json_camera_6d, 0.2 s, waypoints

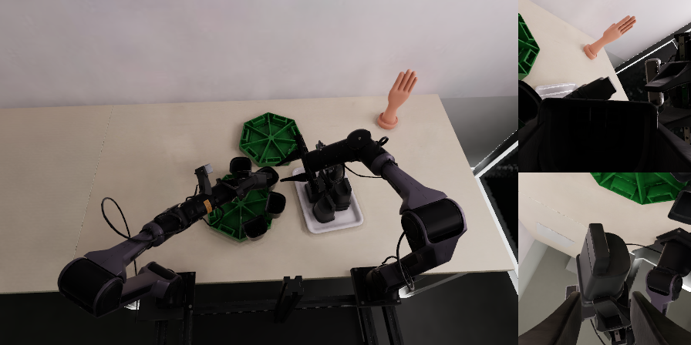R 67 -2 866, -87 30 40, 29 95 -9, 37. L -37 21 887, 77 -42 48, 51 -5 -86, 74. Camera 1010, -1 -50 -86
{"right": {"position": [0.067, -0.002, 0.866], "rotation": [0.408, -0.038, 0.912, 0.290, 0.953, -0.091], "gripper": 0.037}, "left": {"position": [-0.037, 0.021, 0.887], "rotation": [-0.385, -0.906, -0.176, 0.508, -0.049, -0.860], "gripper": 0.074}}

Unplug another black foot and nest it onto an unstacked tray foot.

{"right": {"position": [0.074, -0.007, 0.851], "rotation": [0.336, -0.014, 0.942, 0.188, 0.981, -0.053], "gripper": 0.038}, "left": {"position": [-0.033, 0.019, 0.871], "rotation": [-0.436, -0.892, -0.116, 0.376, -0.063, -0.925], "gripper": 0.057}}
